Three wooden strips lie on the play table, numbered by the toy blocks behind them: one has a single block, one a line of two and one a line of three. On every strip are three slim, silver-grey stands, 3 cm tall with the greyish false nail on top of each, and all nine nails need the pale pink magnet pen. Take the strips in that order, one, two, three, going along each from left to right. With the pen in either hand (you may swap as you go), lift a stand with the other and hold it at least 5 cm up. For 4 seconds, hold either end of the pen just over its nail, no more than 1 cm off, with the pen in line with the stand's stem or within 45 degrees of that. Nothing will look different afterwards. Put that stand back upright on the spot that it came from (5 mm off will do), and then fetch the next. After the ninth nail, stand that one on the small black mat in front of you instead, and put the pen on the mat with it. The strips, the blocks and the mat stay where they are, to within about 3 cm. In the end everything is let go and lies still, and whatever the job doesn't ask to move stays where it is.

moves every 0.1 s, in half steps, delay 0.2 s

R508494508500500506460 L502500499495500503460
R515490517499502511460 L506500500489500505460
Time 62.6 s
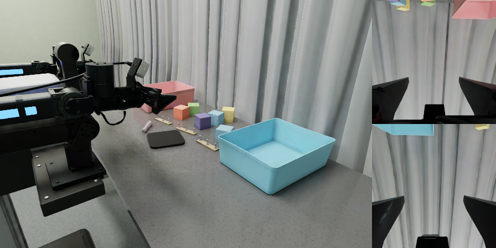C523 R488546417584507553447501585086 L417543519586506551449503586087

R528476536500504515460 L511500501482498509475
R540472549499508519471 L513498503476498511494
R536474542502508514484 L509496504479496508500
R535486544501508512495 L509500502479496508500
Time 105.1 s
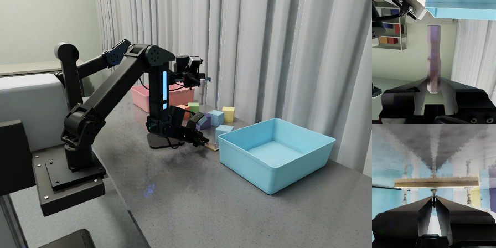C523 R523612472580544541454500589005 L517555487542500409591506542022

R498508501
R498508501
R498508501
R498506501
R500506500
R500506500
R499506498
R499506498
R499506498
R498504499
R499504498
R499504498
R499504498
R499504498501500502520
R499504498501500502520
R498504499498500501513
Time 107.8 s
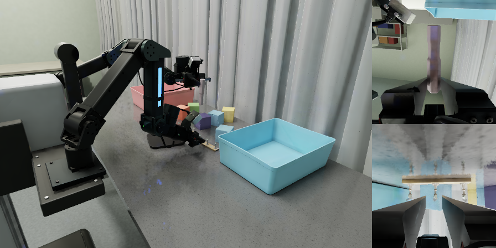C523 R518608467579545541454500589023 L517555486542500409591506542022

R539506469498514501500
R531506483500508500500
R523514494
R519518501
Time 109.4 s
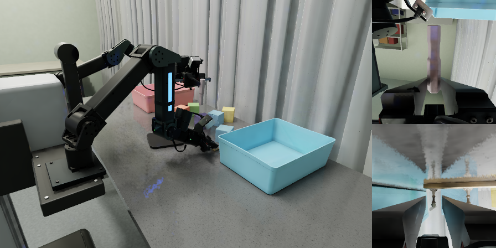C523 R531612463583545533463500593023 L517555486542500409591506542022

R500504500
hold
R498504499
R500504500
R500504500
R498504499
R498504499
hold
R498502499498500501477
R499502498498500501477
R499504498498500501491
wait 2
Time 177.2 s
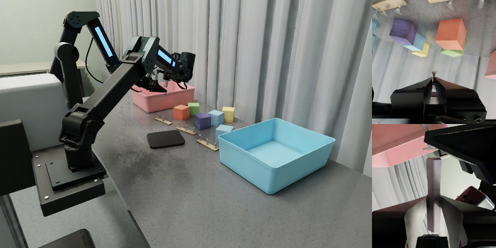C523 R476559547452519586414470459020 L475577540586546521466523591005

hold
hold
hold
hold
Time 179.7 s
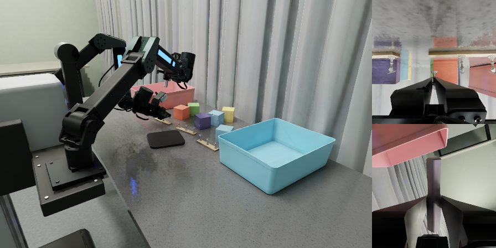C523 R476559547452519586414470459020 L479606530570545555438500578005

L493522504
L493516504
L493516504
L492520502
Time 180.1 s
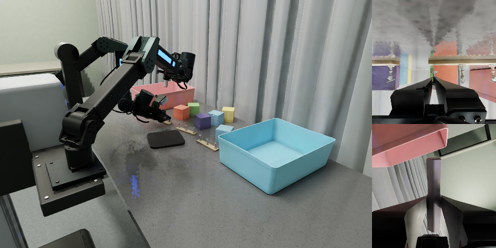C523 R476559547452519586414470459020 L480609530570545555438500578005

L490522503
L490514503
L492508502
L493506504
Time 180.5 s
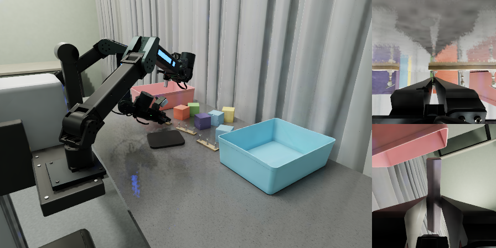C523 R476559547452519586414470459020 L480611530570545555438500578005

L493508504
L490508503
L490508503
L490508503
L490508503
L490508503
L490508503
L490508503
L490508503
L490510503
L492508502
L494506502
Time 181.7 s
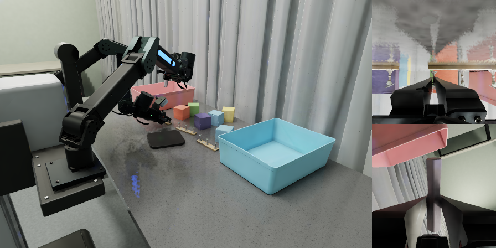C523 R476559547452519586414470459020 L479611531570545556437501578005

L494506502
L494506502
L496504499
L496504499
L496504501
L496504501
L496504501
L496504501
L496504501
R513500488501500496490 L496504501500498500519
R525500477502500493490 L496504501500498500519
R541496460505500486490 L490498494500500500513
R550492449507500481490 L484490488
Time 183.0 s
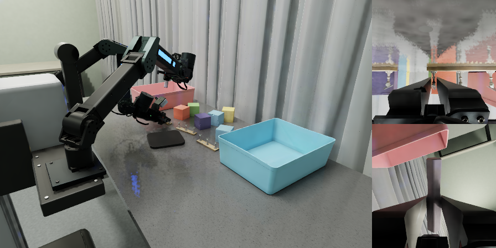C523 R478560545453520586413471459020 L479612531569545556437500577021

R544490455507498481490 L486484487
R540492456505498482490 L487472481
R540496450505498482490 L478468473
R534496458504498484490 L500476461498500501500
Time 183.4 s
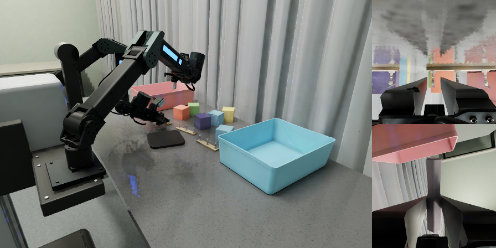C523 R488559536456522587410482459020 L475610528569546556437500578022

R525496470505498488490 L521484457497502503500
R507496486502496493490 L536494449494504508500
R497496495 L542498447494504510500
R496494499 L533500460494502508500
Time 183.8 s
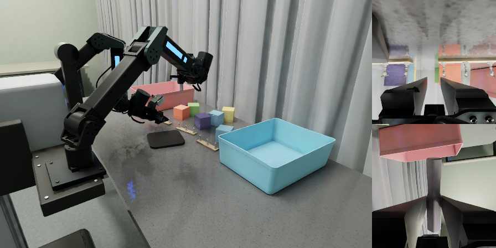C523 R494559530458524587409490459020 L478606520569548554439500579022

R498492499 L531508475496502507500
R496492499 L531512485498500507500
R496494499 L524512489
R498494499 L516516498
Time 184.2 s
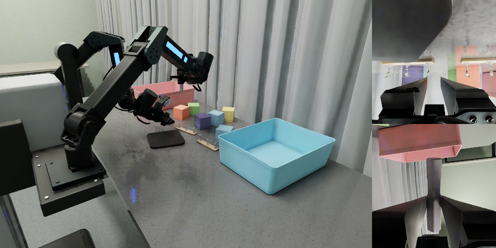C523 R493559530457524587410490459020 L486607513569552551440500580022

R498494499 L515516508
R496494499 L514514513
R496494499 L511512511
R498494499 L510510506
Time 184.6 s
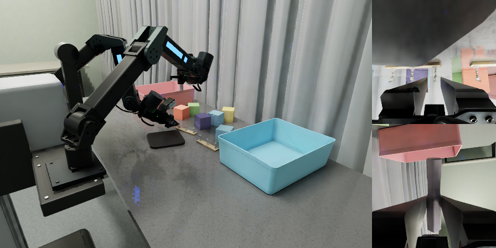C523 R493559530457524587410490459020 L489609513568553551440500580022

R496494499 L509510504
R496494499 L510512506
R496494499 L510512508
R496494499 L508510506
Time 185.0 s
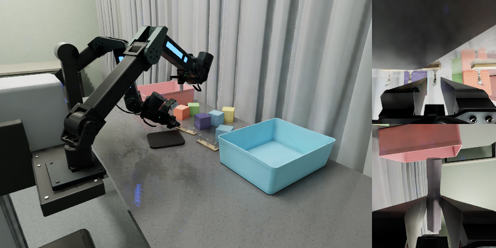C523 R493559530457524587410490459020 L491611515567553551440500580022

R498494499 L504506501
R498494501 L502504499
R498496501 L501504498
R498496501 L501504498
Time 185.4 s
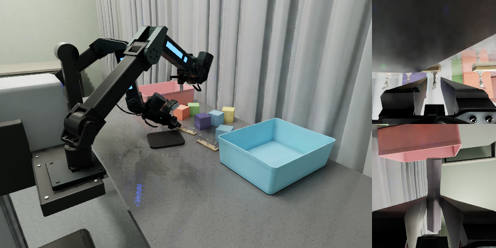C523 R493559530457524587410490458020 L491611516567553551440499580022

R498496501 L502504499
R500496500
R498496501
R498496501
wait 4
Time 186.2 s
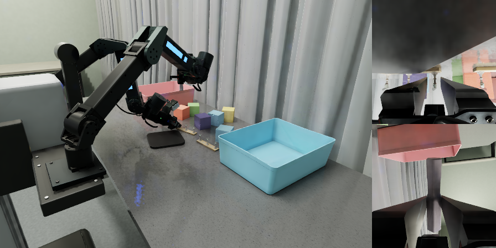C523 R493559530457524587410490458020 L492612516568553551440499580022

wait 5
L500500500498502501478
L500500500498502501478
L500498500500500500491
hold
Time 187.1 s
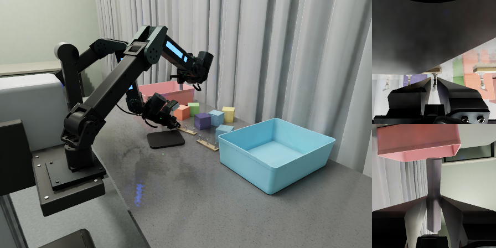C523 R493558530457524587410490458020 L492612516568554550441500581005

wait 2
L500482500
L498464501
L501448502501502496496
L501442502500504492496
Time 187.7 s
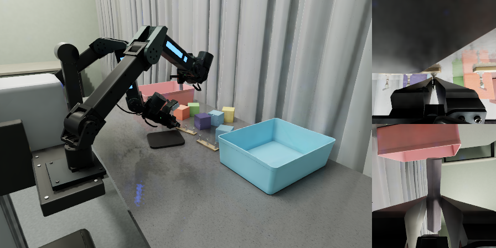C523 R493558530457524587410490458020 L491610516568554550441499581005

L501456502496512486496
L503468505494516479496
L506472507495522472496
L507468504493526467496
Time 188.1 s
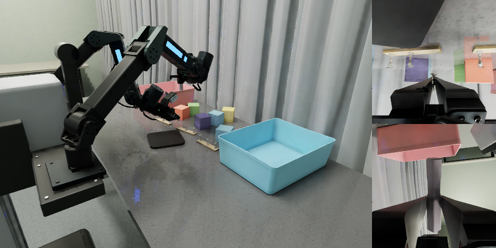C523 R493558530457524587410490458020 L491602516574550545445505584005

L507468504495526466496
L507470502495526466496
L509460504497522472496
L510450506496518476496
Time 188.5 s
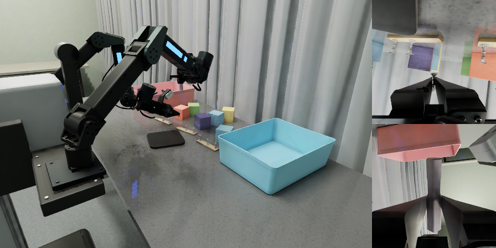C523 R493558530457524587410490458020 L492598518588536531460518590005

L516436512498512484496
L519424518499508490496
L519428516499504496496
L514442515
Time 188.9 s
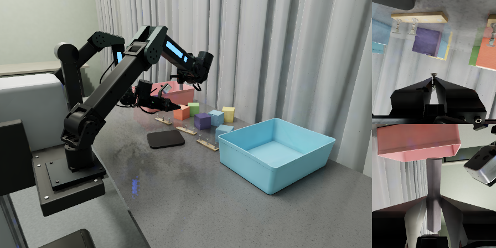C523 R493558530457524587410490458020 L494587521593527524469524592005

L511462509
L508472508
L504484501
L502490499
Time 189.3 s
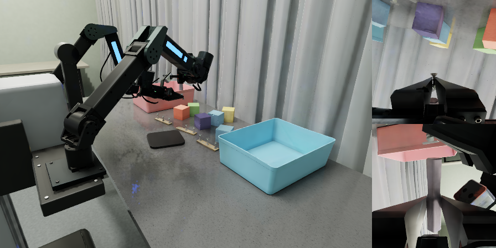C523 R493558530457524587410490458020 L496579524593527524470524592005

L501494498
L501494498
L501492498
L501492498
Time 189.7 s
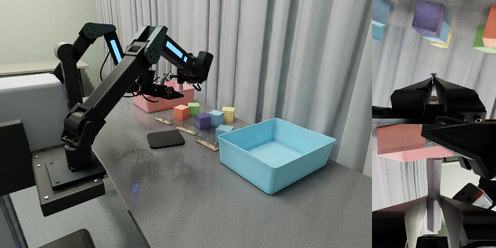C523 R493558530457524587410490458020 L496578524593528523470524592005

L502494499
L502494499
L501494498
L501494498
L501494498
L501494498
L501494498
L501494498
L501494498
L501494498
L501494498
L502496499
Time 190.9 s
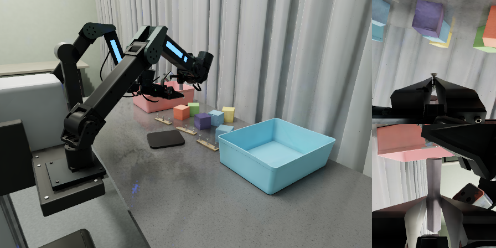C523 R493558530457524587410490458020 L496578524593527523470524592005

hold
hold
hold
hold
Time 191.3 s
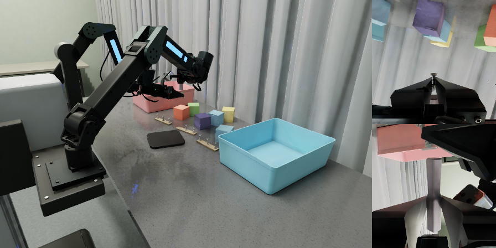C523 R493558530457524587410490458020 L497578524593527523470524592005

hold
hold
hold
hold
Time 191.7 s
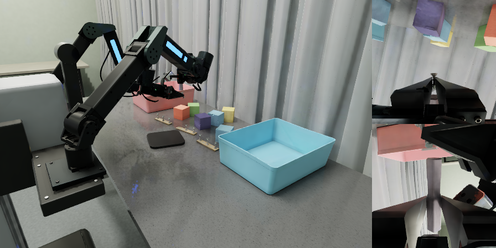C523 R493558530457524587410490458020 L497578524594527523470524592005

hold
hold
hold
hold
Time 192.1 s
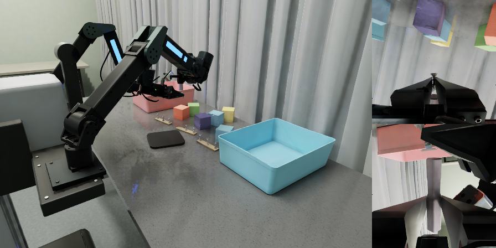C523 R493558530457524587410490458020 L497577524594527523470524592005

hold
hold
hold
hold
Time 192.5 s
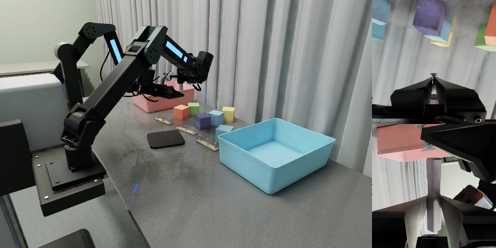C523 R493558530457524587410490458020 L497577524594527523470524592005

hold
hold
hold
hold
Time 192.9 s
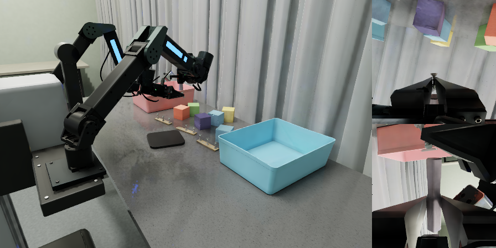C523 R493558530457524587410490458020 L497577524594527523470524592005

hold
hold
hold
hold
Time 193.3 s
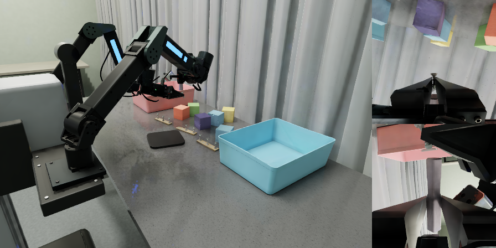C523 R493558530457524587410490458020 L497577524594527523470524592005

hold
hold
hold
hold
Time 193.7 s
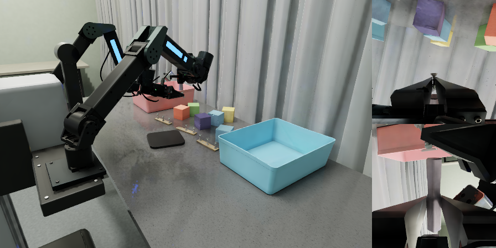C523 R493558530457524587410490458020 L497577524594527523470524592005

hold
hold
hold
hold
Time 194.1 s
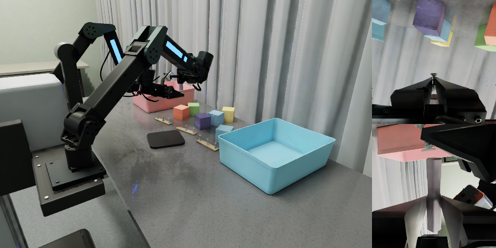C523 R493558530457524587410490458020 L497577524594527523470524592005

hold
hold
hold
hold
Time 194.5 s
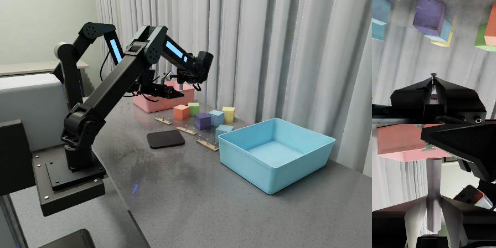C523 R493558530457524587410490458020 L497577524594527523470524592005

hold
hold
hold
hold
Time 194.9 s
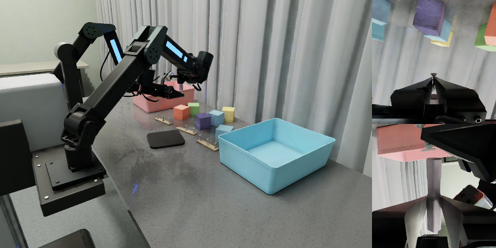C523 R493558530457524587410490458020 L497577524594527523470524592005

hold
hold
hold
L497516495
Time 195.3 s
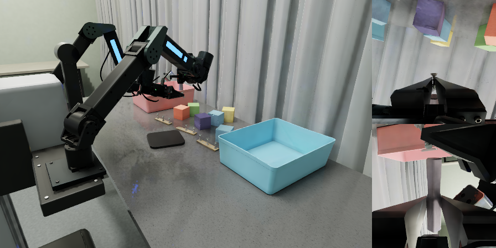C523 R493558530457524587410490458020 L497577524594527523470524592005

L491532488
L485558481
L483570476
L488546485
L488540487501494504496
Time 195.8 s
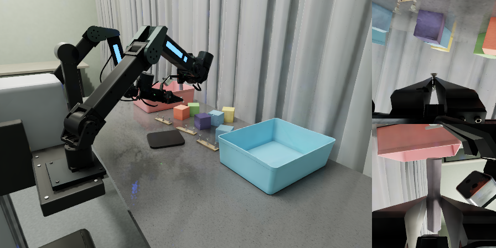C523 R493558530457524587410490458020 L495587521594527522471524593005

L488546485502490506496
L488550485503484518496
L491538490505480526496
L493526496506474529496
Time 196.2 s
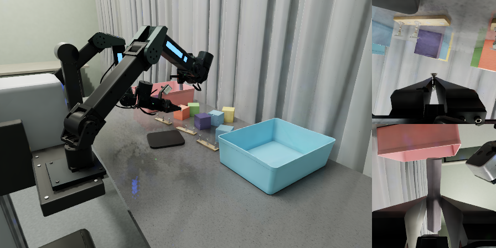C523 R493558530457524587410490458020 L493595518591532526466521592005

L493526498507470533496
L491528498507472533496
L489528499506474531496
L487536499505478526496
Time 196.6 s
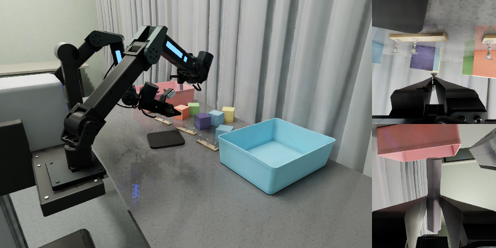C523 R493558530457524587410490458020 L493599516579546541450509586005

L488542503503482520496
L488536503503488512496
L488532503502494506496
L495526503
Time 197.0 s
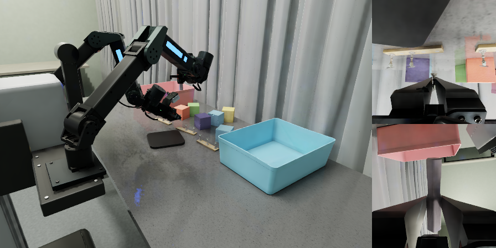C523 R493558530457524587410490458020 L492605515569553549442500581005

L497524503
L497520503
L498518501
L498514501
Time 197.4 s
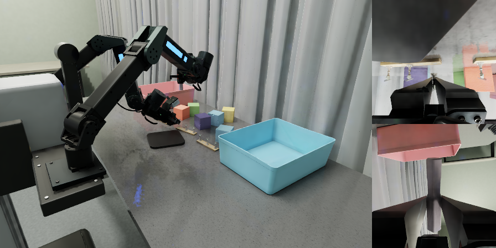C523 R493558530457524587410490458020 L492609515568554550441499581005

L496514501
L496514501
L496516501
L497510503
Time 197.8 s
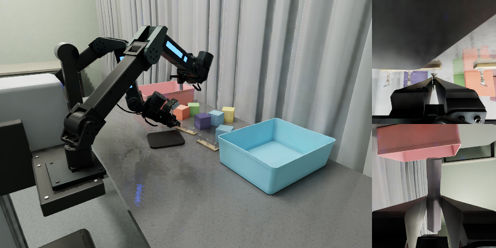C523 R493558530457524587410490458020 L492611515568553550441500581005

L497506503
L496502501
L496504501
L496504501
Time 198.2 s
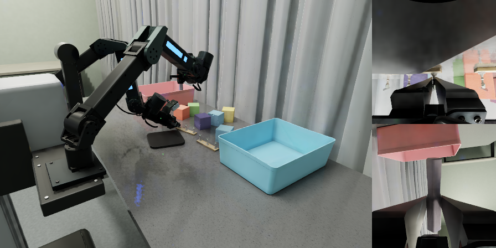C523 R493558530457524587410490458020 L492612516568553550441500581005

L496504501
L496504501
L496504501
L496504501
L497502503
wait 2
L498502501501498502520
L498502501501498502520
L498502501500500500513
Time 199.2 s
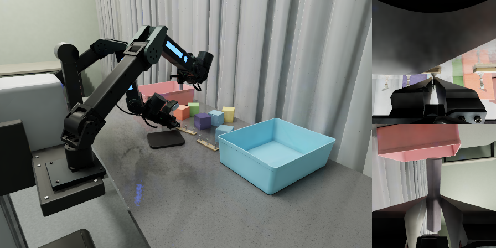C523 R493558530457524587410490458020 L492612516568553551440499580010

hold
hold
hold
hold
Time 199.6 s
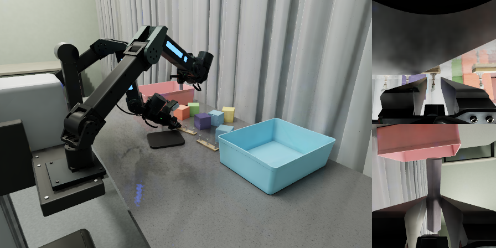C523 R493558530457524587410490458020 L492612516567553551440499580023

L489494491
L481484482
L479472475
L480462470
L501470466499506498500
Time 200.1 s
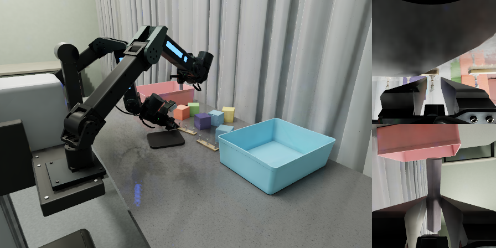C523 R493558530457524587410490458020 L488611513567554550441499581023

L525478462499512498500
L541494468500514500500
L543500476500514500500
L531506485501510502500
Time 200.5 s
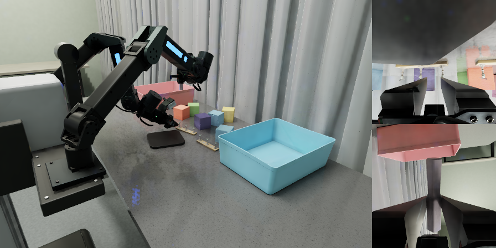C523 R493558530457524587410490458020 L491607507571553546445500584023

L522514496501506502500
L519514503
L518514505
L517508508
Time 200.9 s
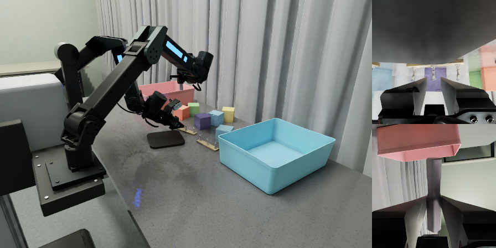C523 R493558530457524587410490458020 L496609505573553543449500586023

L512506505
L511508503
L512510505
L512510507
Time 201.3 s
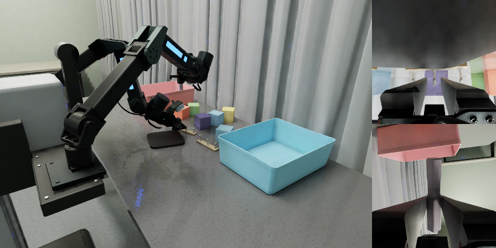C523 R493558530457524587410490458020 L498610506573553543449500586023

L510508506
L504504501
hold
hold
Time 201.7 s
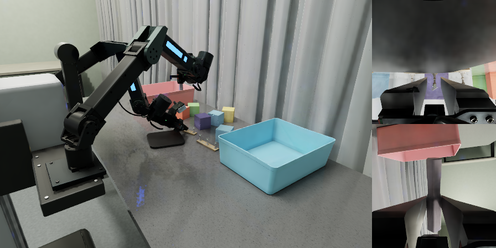C523 R493558530457524587410490458020 L500612507573553543449500586023

hold
L502500499499502502477
L502500499499502502477
L502498499500500500491
hold
